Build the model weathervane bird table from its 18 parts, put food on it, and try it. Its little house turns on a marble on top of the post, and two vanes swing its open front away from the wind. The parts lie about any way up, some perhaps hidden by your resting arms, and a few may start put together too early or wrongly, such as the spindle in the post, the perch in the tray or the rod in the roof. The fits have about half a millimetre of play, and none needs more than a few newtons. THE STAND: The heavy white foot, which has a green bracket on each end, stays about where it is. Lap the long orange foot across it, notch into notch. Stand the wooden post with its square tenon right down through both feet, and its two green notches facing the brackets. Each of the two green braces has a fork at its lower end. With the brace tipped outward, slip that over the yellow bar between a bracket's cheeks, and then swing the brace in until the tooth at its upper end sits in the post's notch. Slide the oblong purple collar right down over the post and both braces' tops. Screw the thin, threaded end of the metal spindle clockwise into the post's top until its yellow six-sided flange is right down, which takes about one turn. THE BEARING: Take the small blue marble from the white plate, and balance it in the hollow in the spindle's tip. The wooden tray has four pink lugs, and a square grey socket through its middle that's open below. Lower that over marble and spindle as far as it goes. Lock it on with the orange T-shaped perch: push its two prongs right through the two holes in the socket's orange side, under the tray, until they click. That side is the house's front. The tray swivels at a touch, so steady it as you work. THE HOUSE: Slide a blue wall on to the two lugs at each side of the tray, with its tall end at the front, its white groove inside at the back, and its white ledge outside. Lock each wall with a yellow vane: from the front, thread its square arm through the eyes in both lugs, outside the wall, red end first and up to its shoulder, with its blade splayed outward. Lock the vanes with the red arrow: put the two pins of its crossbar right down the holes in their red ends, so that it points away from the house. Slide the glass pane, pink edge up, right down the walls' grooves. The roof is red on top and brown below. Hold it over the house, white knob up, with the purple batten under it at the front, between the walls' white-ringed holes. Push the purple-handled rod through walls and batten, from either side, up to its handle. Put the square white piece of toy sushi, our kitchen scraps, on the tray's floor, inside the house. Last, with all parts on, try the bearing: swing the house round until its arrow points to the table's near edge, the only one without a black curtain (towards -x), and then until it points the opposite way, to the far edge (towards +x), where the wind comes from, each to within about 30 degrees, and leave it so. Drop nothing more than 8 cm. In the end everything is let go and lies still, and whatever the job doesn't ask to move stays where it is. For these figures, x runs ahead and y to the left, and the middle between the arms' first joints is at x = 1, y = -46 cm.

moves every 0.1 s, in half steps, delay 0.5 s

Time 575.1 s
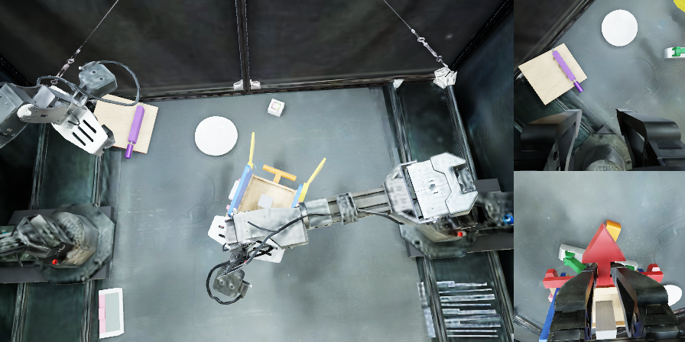C571 R492707278501600501407501537014 L416674330519596522427498568041

L504524498493502503500
L501524497491500504500
L501524497492500506500
R501502502500500500532 L501522497492500506500
R501502502500500500531 L503524497491500504500
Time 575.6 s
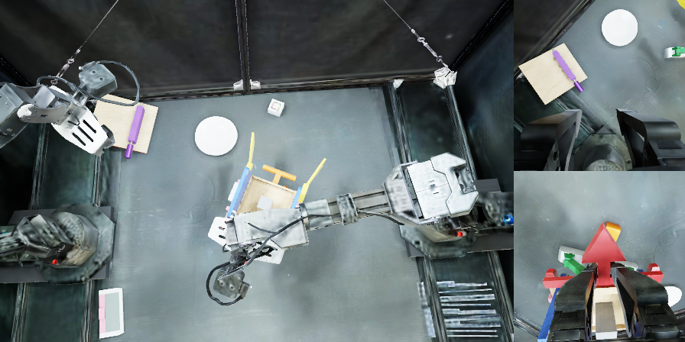C571 R492708277500600501407500537014 L417674330519596522427499568041

R501502502500500500524 L504524498491500504500
R499500503500500500506 L504524498493502503500
L504524498493502503500
L504524498491500504500
L501524497492500506500
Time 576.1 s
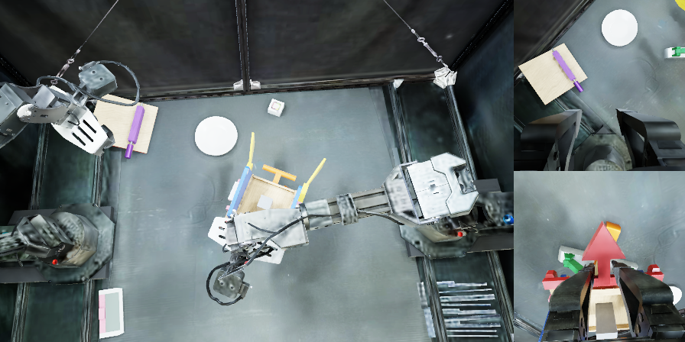C571 R492708277500600501407500537038 L416674330519596522427499568041

L503524497492500506500
L503524497491500504500
L504524498491500504500
L504524498493502503500
L502522499493500503500
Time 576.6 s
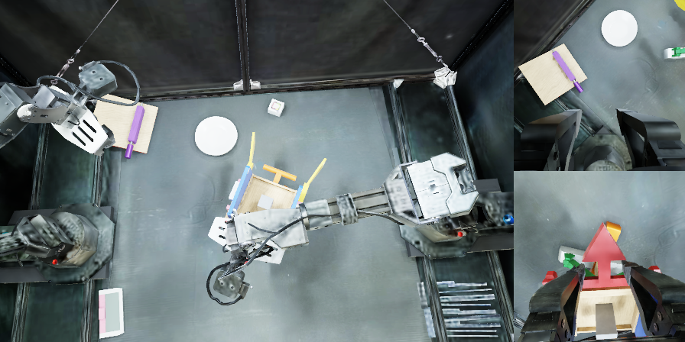C571 R492708277501600501407500537044 L417674330519596522427499568041

L502524499492500506500
L503524497492502506500
L503522497491500504500
L504524498491500504500
L503522497493500503500
L504522498493502503500
L504524498493502503500
L504524498491500504500
L502524499492500506500
L503524497492500506500
L503524497491500504500
L503524497491500504500
L502522499493500503500
L502522499493500503500
L504522498493500503500
R500486500 L513528488491502504507
R502470499 L524536479489504505507
R502446499 L541548457487510505500
R502430499 L553556444485512506500
R515408505499508503500 L560566421486516508500
R529396512499518503500 L563572405487516510500
R550380521499530507500 L558576388487520510500
R561370527496538510500 L549580378487520512500
R575374530496542512500 L534582372490522513500
R585386532496546512500 L521580368493522514500
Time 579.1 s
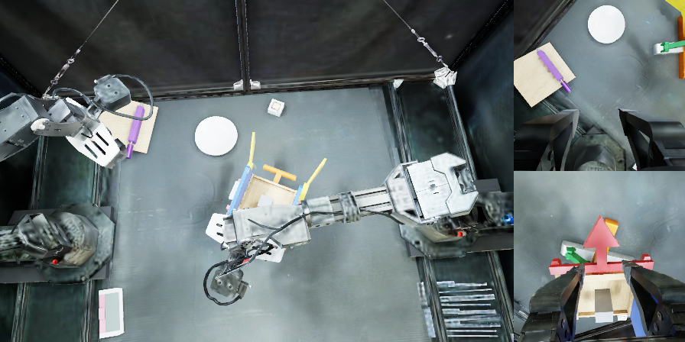C571 R492698277502600501408501538044 L425679321520596517430502572047

R601406534494552511500 L502580367495522515500
R610424537494554511500 L488580366495522515500
R618458536493558509500 L468580370498522516500
R621484532491558510500 L457578375502522514500
R611516528492552508500 L441578384503524514500
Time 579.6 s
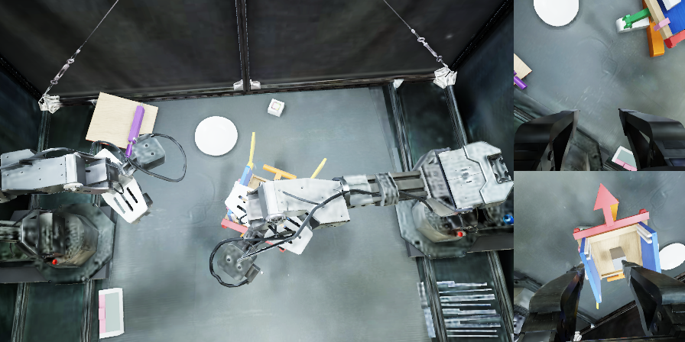C571 R505672282495600499423497564044 L436691294520597509442505581047

R599536524492548508500 L429578391503524512500
R582554520493540505500 L417576404505524511500
R571558516493534503500 L408574414508524510500
R555562512494528500500 L402572430510524509500
R547560509496524500500 L396572441509524507500
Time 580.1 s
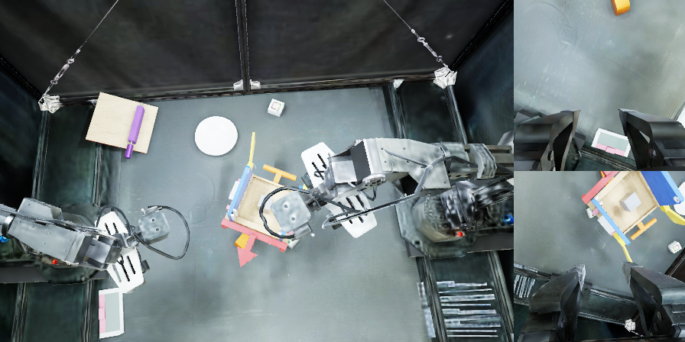C571 R530662290485599498458496591044 L432703265518598504455505589047

R535554507497520499500 L400568461511520506500
R529548508497516499500 L407562473510520504500
R519540505499512498500 L418558490510516504500
R512534504499508498500 L428554499510514504500
R505524502 L450556510510510504500
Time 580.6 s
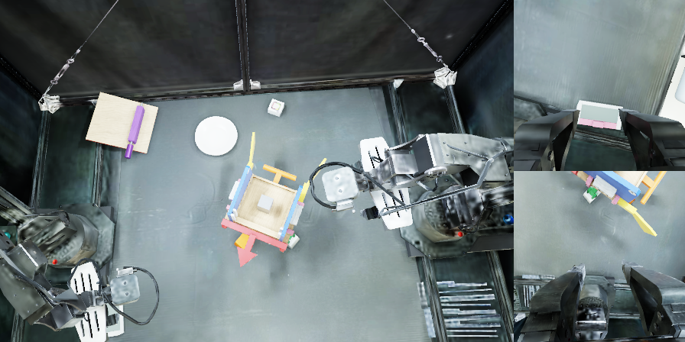C571 R546671293480598497483499599044 L413714244518598500472505596047

R501520502 L469560515512506504500
R499516503500502494500 L487554521512502504500
R499516503500502494500 L492548523512500504500
R499514503 L495536524510500504500
R498514501 L495528524510498503500
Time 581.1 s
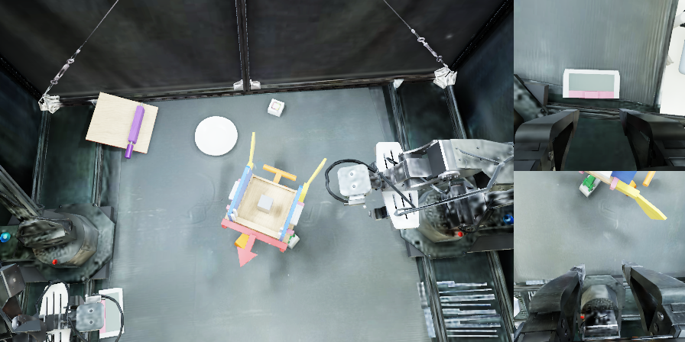C571 R550676293477597497491501600044 L397721236518598498485505599047

R498516501 L495524524510498504500
R498516501 L494522522510498504500
R496514502 L492524523510498504500
R496514502 L492522523510498504500
R498514501 L495522524510498504500
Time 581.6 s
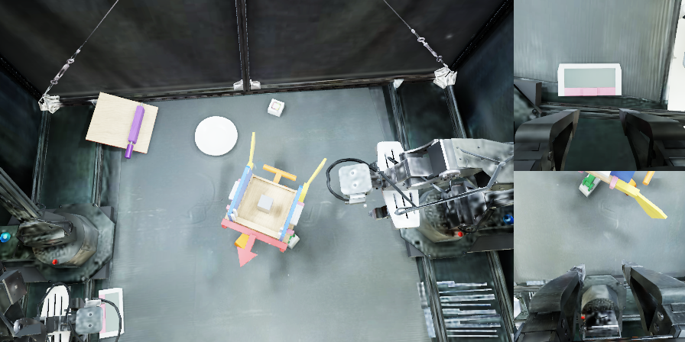C571 R550676294477597497492501600044 L397726236519598498486505599047

R496514502 L495522524510498504500
R497516499 L492522523510498504500
R498516501 L493522525512498504500
R496514502 L494522522510498504500
R497514499 L492522523510498504500
R498514501 L494522522510500504500
R496514502 L493522525510498504500
R497516499 L492522523510498504500
R498516501 L493522525510498504500
R498514501 L494522522510498504500
R497514499 L492522523510498504500
R496516502 L494522522510498504500
R498516501 L493522525510498504500
R497514499 L495522524510498504500
R496516502 L492522523510498504500
R496514502 L493522525510500504500
R498516501 L494522522510498504500
R498516501 L492522523510498504500
R498516501 L495536530513498505500
R498516501 L499548535513498505500
R496516502 L502560540516498507500
R498512501 L504566546516498507500
R498512501 L502564542516498507500
R498512501 L500560537513498505500
R498510501 L498552531510500504500
R498512501 L497544529510500504500
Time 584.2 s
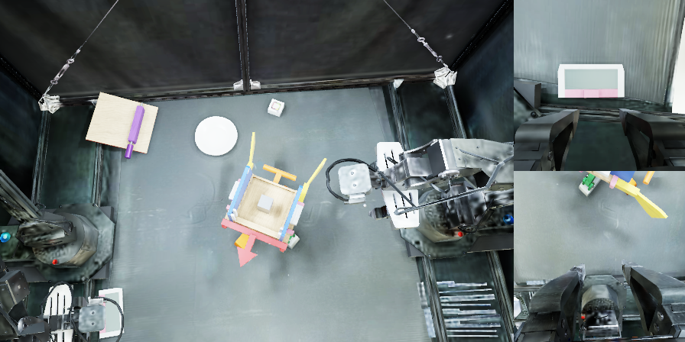C571 R550677294478597497492501600044 L397730237518598499485504599047

R498510501 L495536530510498504500
R498512501 L493530531510498504500
R498512501 L491526532511496506500
R496510502 L491522532513496505500
R498510501 L491520530511496506500
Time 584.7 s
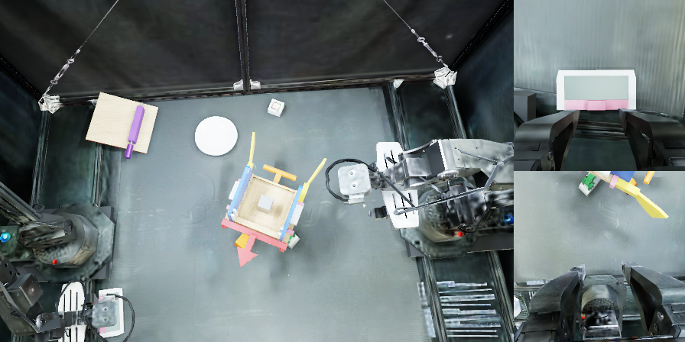C571 R550677294478597497492501600044 L399738239518598500486502599047

R498510501 L491520530510498504500
R498510501 L492520527510496504500
R498510501 L492520529510498504500
R496510502 L491520530510498504500
R498510501 L492518527510498504500
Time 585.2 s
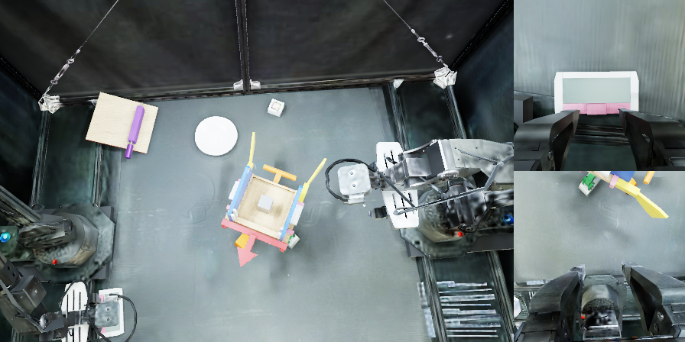C571 R550677294478597497492501600044 L399740239517598501486502599047

R498510501 L491518530510498504500
R498510501 L491518530510496504500
R498510501 L490518528510496504500
R498510501 L491518530510498504500
R498512501 L492518529510498504500
R496510502 L491518530510498504500
R498510501 L490518528510498504500
R498510501 L490518528510498504500
R498512501 L491518530511498506500
R498510501 L490518528510498504500
R498510501 L490518528510498504500
R498510501 L492518527510498504500
R498510501 L490518528510498504500
R498510501 L491520530511498506500
R498510501 L490518528511498506500
R498508501 L490518528510498504500
R499508503 L491518530510498504500
R498508501 L492518527510498504500
R498508501 L488522529510498504500
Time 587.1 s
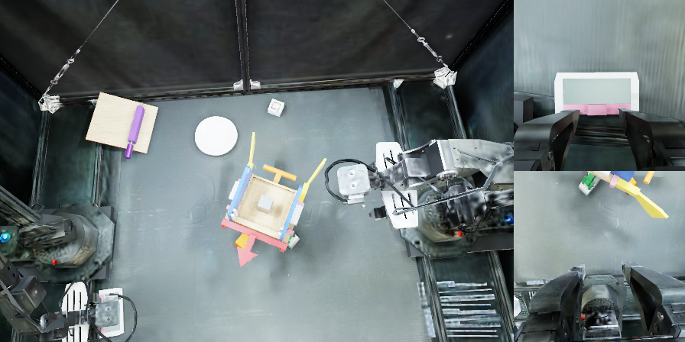C571 R550677294478598497492501600044 L399740239518598501486502599047

R498508501 L487524531509498505500
R498506501 L484526535510498504500
R498508501 L482526535510498504500
R498508501 L483524533510498504500
R498508501 L487526531510498504500
R498508501 L489526531510498504500
R498508501 L489526531511498506500
R498508501 L489526531511498506500
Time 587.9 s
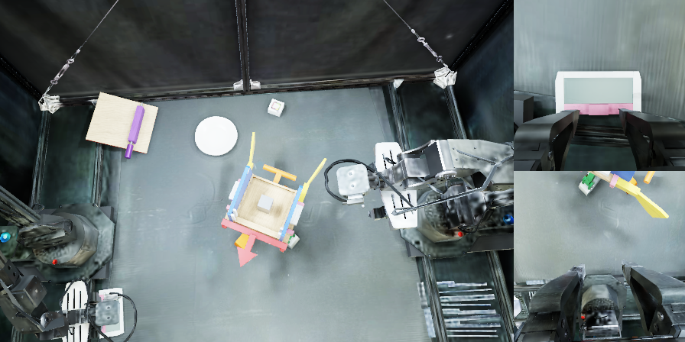C571 R550677294478598497492501600044 L399741240518598501486502599047

R498508501 L489526531511498506500
R498508501 L500500500500500500500
R500508500
R498506501 L498504505
R498506501 L495512513505498502500
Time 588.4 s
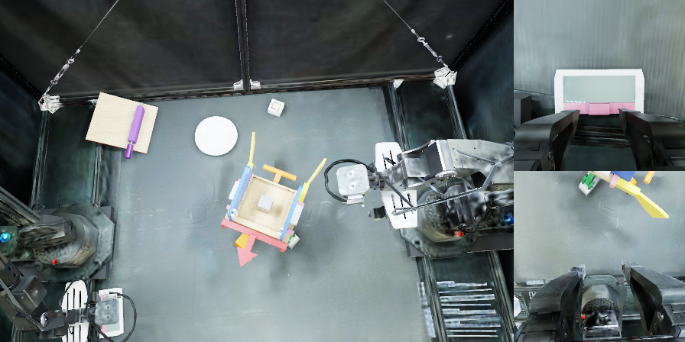C571 R550677294478598497492501600044 L398742240518598500486502599047

R498504501 L493512516508498503500
R500504500 L493512516506500504500
L493512516506500504500
L495512515505498502500
R501504502 L495512515505498502500
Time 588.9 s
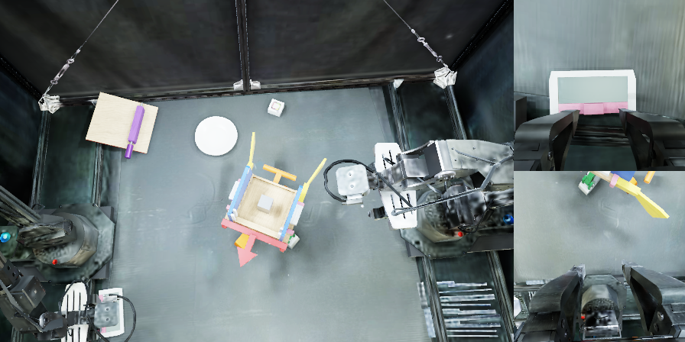C571 R550678294479598497492501600044 L399741238519598498486505599047

R500504500 L496512517507500501500
L494512518508500503500
L494512518508498503500
L492512518506498504500
R499504503 L493516520506498504500
L492522523505500502500
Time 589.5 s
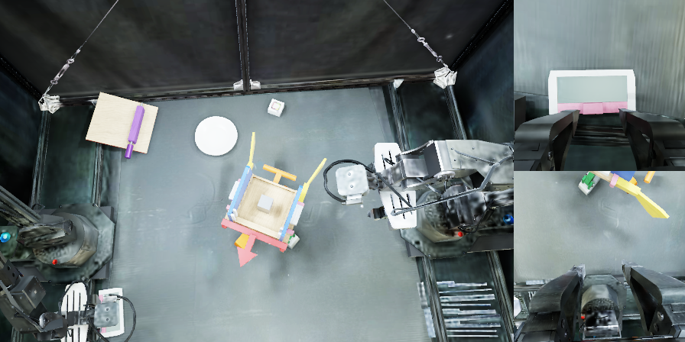C571 R550678294479598497492501600044 L399741238519598498486505599047

L491526525507498501500
L492528527508498503500
L491528525508500503500
L492522523508500503500
L492518523508498503500
L492512523509498505500
L493508525509498505500
L493508525509498505500
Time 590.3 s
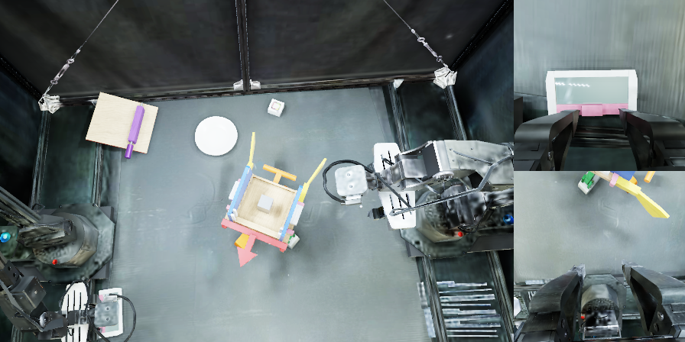C571 R550678294479598497492501600044 L399742238519598496486506599048

L492508523508498503500
L494510522508498503500
L495514519508498503500
L496518521507498501500
L495520519507498501500
L496522521506498504500
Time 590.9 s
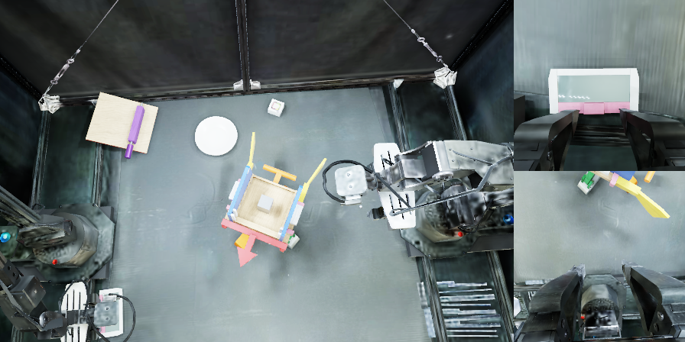C571 R550678294479598497492501600044 L398742238519598497486505599048

L494522522508498503500
L492520523508498503500
L492516523508500503500
L493512525508498503500
L493508525509498505500
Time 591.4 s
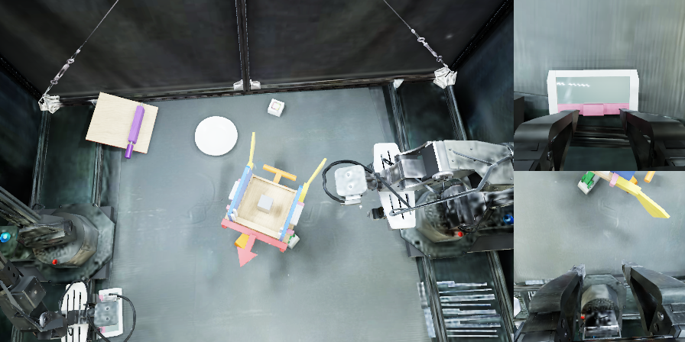C571 R550678294479598497492501600044 L398742238519598497486506599048

L493508525509498505500
L492510523508500503500
L495512519507498501500
L495512519507498501500
L495514519508500503500
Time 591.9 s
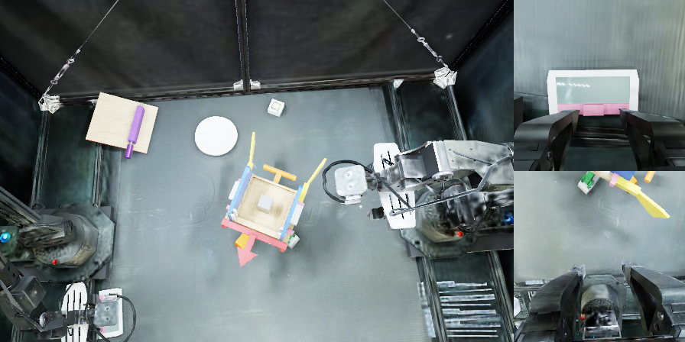C571 R550678294479598497492501600044 L398742238519598497486506599048

L495514519506500504500
L493514520506498504500
L495514519508498503500
L494516522508498503500
L494516522508498503500
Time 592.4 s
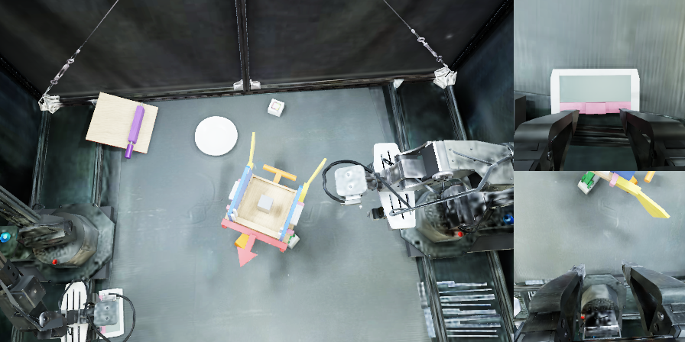C571 R550678294479598497492501600044 L398742238519598498486505599048

L494516522508498503500
L494516522508498503500
L494516522508498503500
L495518524508498503500
L495518524508498503500
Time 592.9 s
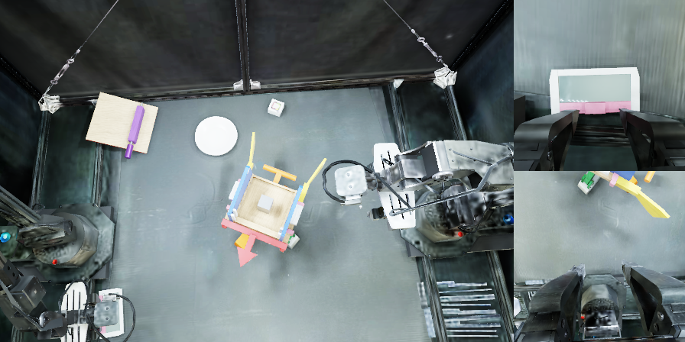C571 R550678294479598497492501600044 L398742238519598497486505599048

L494516522508500503500
L495516524508498503500
L494514522508498503500
L495514524508498503500
L495514524508498503500
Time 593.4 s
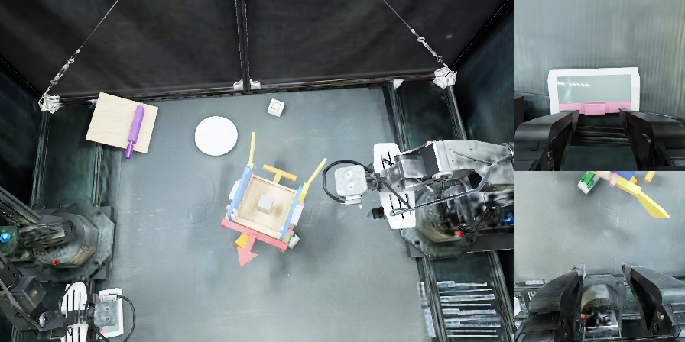C571 R550678294479598497492501600044 L398742238519598497487506599048

L495514524508498503500
L494514522508498503500
L494512522508498503500
L494512522508498503500
L495512524508498503500
L494512522508498503460
L494512522508498503460
L494512522508498503467
L496512521506498504476
L494512522508498503476
L495512519507498501476
L495512519505498502490
L495514519505498502490
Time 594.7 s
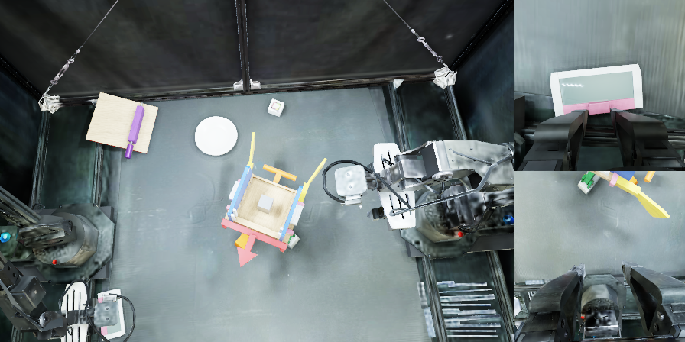C571 R550678294479598497492501600044 L398742238519598498487505599026

L496518521506498504490
L494522522508498503490
L500500500500500500490
hold
L499502503
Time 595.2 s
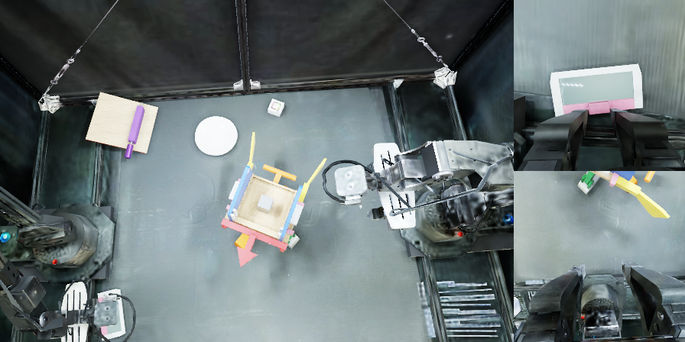C571 R550678294479598497492501600044 L398742238519598497486505599026

L497508510
L497508510
L496508510
L496508512
L496508512
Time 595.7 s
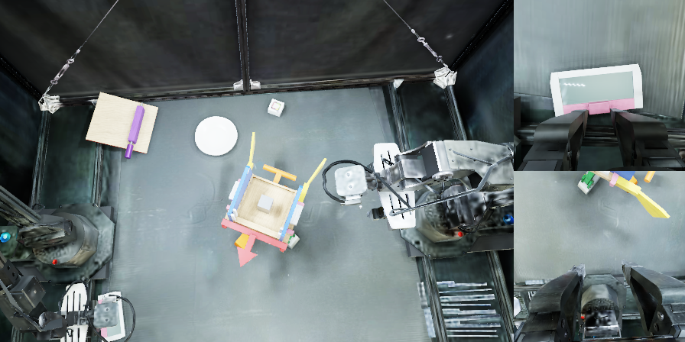C571 R550678294479598497492501600044 L399741237519598495487508599026

L496508510
L496510512
L496510512
L496510512
L496510512
L496510512
L496508512
L496508512
L496508512
L497508510
L496508512
L496508512
L497508510
L497508510
L496508510
L497508510
L496508512
L496508510
L496508512
L496508512
L497508510
L496508512505498502514
L496512512505498502511
L497510510505498502508
L497510510
L497508510
L497508510
L497518510505496502500
L497522510507494501500
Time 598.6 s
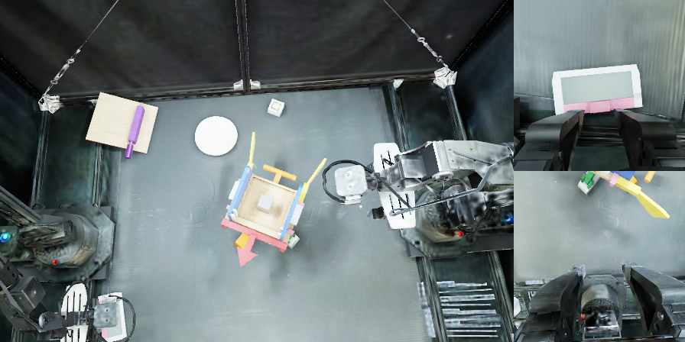C571 R550678294479598497492501600044 L399741237519598495487507599036

L498520512510492503500
L496514512512492504500
L495510515512490504500
L495506515512490504500
L496506517510492504500
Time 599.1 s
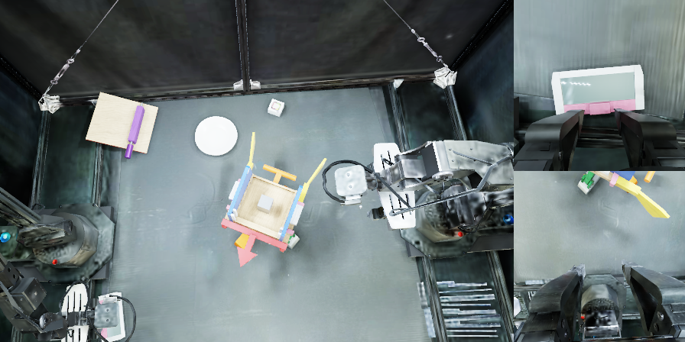C571 R550678294479598497492501600044 L399742237520598496485507599036

L496508517508496503500
L496510512505498502500
L496512512
L496510512
L496510512
